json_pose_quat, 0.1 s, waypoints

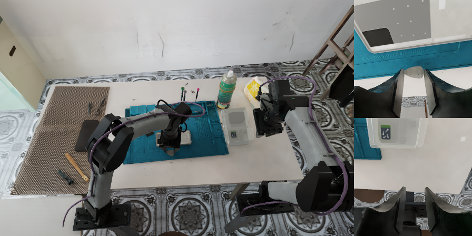R 227 -323 161, 32 1 -95, 4 -100 0, 33. L 248 40 36, 13 0 -99, -17 -99 -2, 34. Camera -172 34 906, 56 -3 -83, -8 -100 -1
{"right": {"position": [0.227, -0.323, 0.161], "rotation": [0.002, -0.986, -0.018, -0.164], "gripper": 0.033}, "left": {"position": [0.248, 0.040, 0.036], "rotation": [0.003, -0.994, 0.084, -0.065], "gripper": 0.034}}

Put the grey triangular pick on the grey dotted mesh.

{"right": {"position": [0.226, -0.323, 0.161], "rotation": [0.002, -0.986, -0.017, -0.164]}, "left": {"position": [0.248, 0.218, 0.074], "rotation": [0.004, -0.994, 0.049, -0.098], "gripper": 0.000}}
